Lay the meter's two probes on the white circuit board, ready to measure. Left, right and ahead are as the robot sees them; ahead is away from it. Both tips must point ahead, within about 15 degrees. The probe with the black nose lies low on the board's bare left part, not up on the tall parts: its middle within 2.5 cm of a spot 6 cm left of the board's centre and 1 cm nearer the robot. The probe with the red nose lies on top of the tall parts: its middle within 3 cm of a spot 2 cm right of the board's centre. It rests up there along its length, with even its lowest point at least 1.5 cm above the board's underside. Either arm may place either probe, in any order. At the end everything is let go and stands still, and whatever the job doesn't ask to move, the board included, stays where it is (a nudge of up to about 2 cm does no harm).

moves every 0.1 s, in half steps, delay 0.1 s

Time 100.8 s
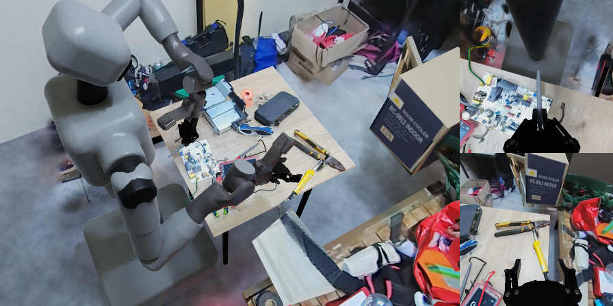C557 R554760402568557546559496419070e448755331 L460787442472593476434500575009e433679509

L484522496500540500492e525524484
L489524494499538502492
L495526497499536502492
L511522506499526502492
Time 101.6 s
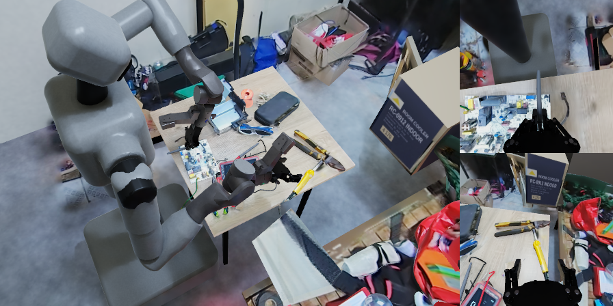C557 R554760402568557546559496419070e448755331 L463793444465593487464500593009e442684502

L516502504
L512502502
L506500501
L506500501
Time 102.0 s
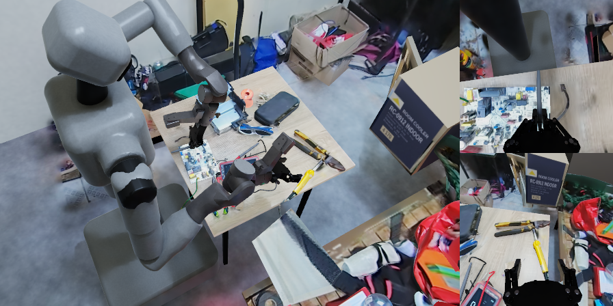C557 R554760402568557546559496419070e448755331 L466793445465593487464500593009e443685501

L510500503
L512500504
L506500501
hold
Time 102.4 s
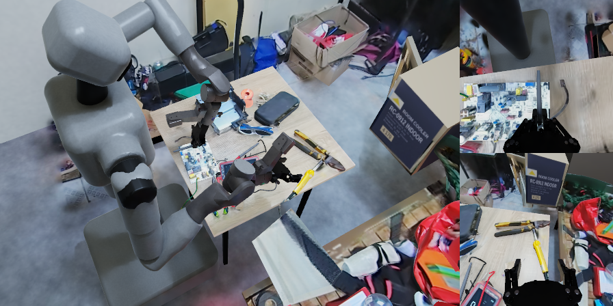C557 R554760402568557546559496419070e448755331 L468793446465593487464500593009e443685501

hold
hold
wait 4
L500500500500500500514
L500498500500500500509
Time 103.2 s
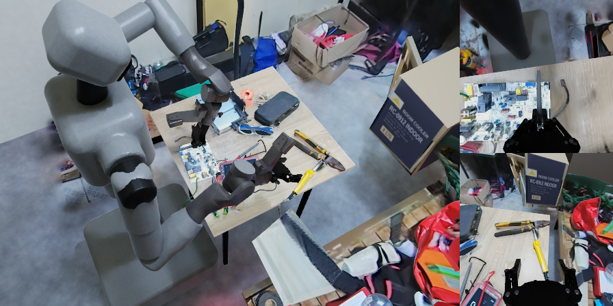C557 R554760402568557546559496419070e448755331 L468793446465593487464500593010e443685500

L500492500500500500516
L500488500500500500509
L509476500501498498507
L517468502
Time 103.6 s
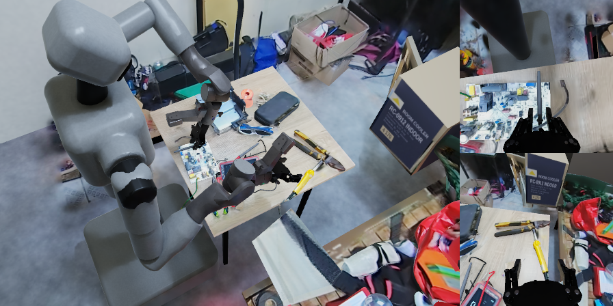C557 R554760402568557546559496419070e448755331 L468791445464593487464499593026e444683500

L546456502500492496500
L570450501501488494500e517458477
L583462502505488491506e524462468
L581478505507490492506
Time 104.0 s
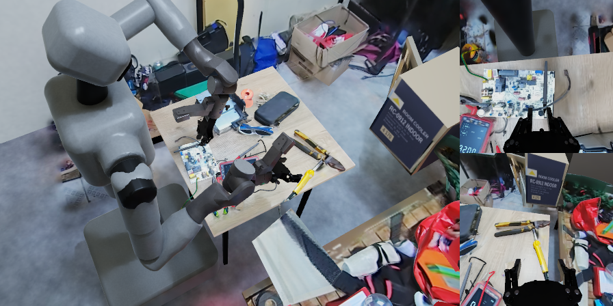C557 R554760402568557546559496419070e448755331 L479783445468594485458500591028e446679498

L573486503504488493500
L575490500504488493500
L575494500503488495500e527502462
L573496499503488495500
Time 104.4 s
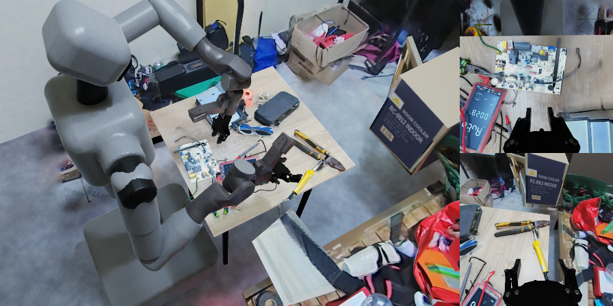C557 R554760402568557546559496419070e448755331 L494780444473595484450500587032e450678491

L575500504506488494506
L574502502503488495506
L574502497503488495505
L567506498503488495505
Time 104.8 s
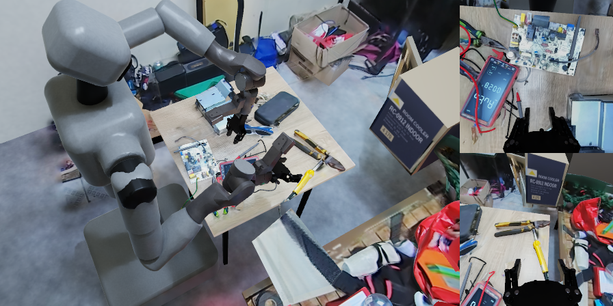C557 R554760402568557546559496419070e448755331 L508780445478596485443500582037e455681483

L556508496502490496500
L545508501502492496500
L537506499502494496500
L528504499
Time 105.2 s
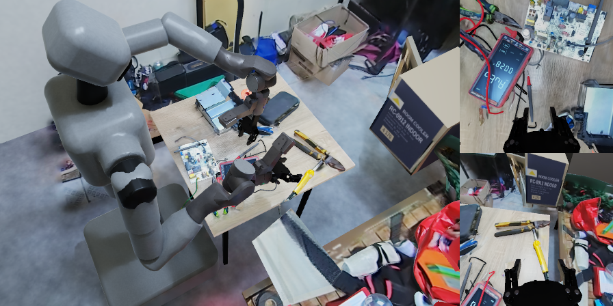C557 R554760402568557546559496419070e448755331 L518782445481597485439500579041e459686476

L522502498500496500500
L518504501
L516504500501496498500
L514504499
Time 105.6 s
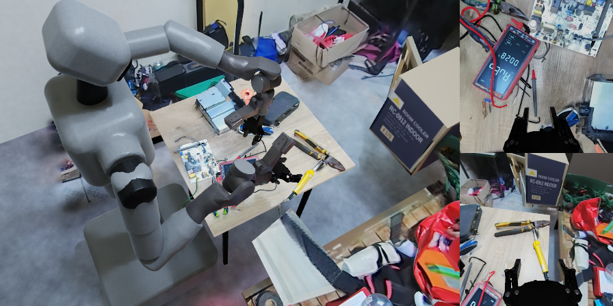C557 R554760402568557546559496419070e448755331 L522782444482597485437500578041e460689472

L514504499
L516504500501498498500
L512504499
L505502496
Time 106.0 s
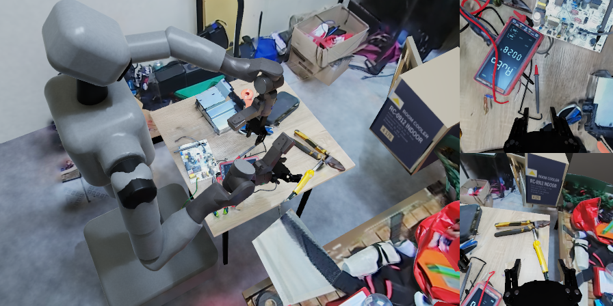C557 R554760402568557546559496419070e448755331 L524783445483598486436500577041e461692469

hold
hold
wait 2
L500514500502500501492
L498528499502500501492
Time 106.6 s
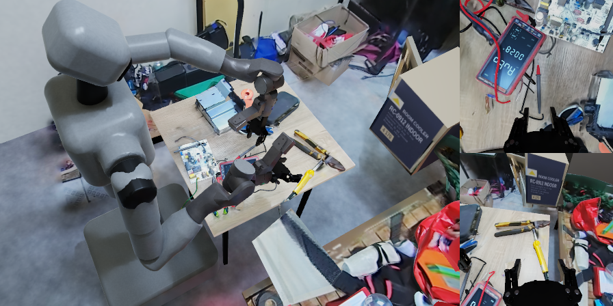C557 R554760402568557546559496419070e448755331 L525784446483598488437499577039e460695469

L492544482495498502485
L491554484495498502489
L490544485497500501492
L492532486
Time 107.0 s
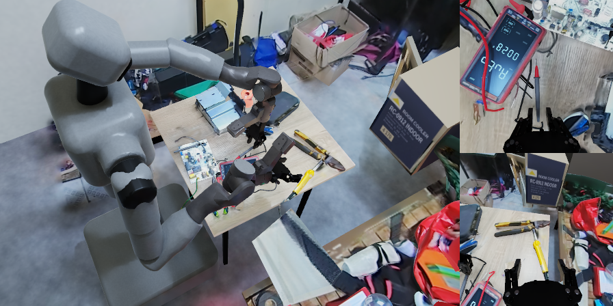C557 R554760402568557546559496419070e448755331 L523793444483598487436500577024e459702468

L498516492497500501491
L499510493496498503491
L500504496499500502480
L499502493499500502484
